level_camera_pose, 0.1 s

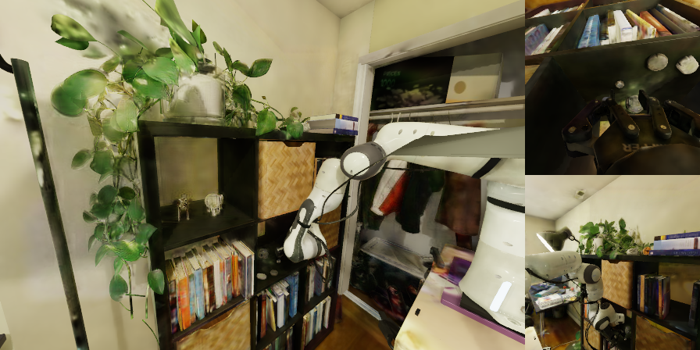R 122 609 865, -26 86 43, -88 -3 -47, 49. Camera -46, 0 19 98, 100 -2 0
R530652466474586543412497453049

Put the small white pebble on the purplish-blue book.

R530657469475587542414500450049
